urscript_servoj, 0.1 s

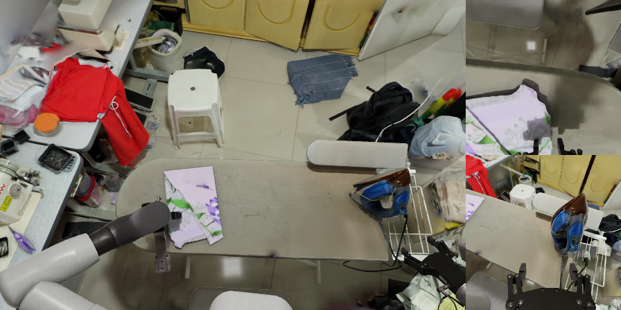R joints -65 45 106 -124 51 59 68, 257 -430 299, 76 31 -57, 39 -92 2, 71. L joints -114 63 129 -118 24 -21 -61, 387 263 32, 26 4 -97, -15 99 0, 31. Camera 75 35 1174, 44 1 -90, 3 -100 0
servoj([-1.1332, 0.7909, 1.8535, -2.1571, 0.8977, 1.0382, 1.1818]) # right
rq_move(0) # right
servoj([-1.9978, 1.1070, 2.2514, -2.0596, 0.4243, -0.3744, -1.0603]) # left
rq_move(142) # left

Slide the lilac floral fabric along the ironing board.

rq_move(139) # left
